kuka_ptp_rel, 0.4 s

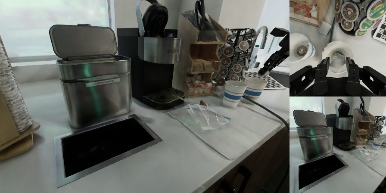R joints -236 -84 107 -127 -70 -53, 491 -342 165, 41 0 -91, 0 -100 0, 35. Camera 261 453 307, 76 -50 -41, -54 -84 2

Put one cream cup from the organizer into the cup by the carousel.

PTP_REL {A1 0.45, A2 2.17, A3 1.50, A4 -3.83, A5 -0.08, A6 0.47}
GRIP(0.0)
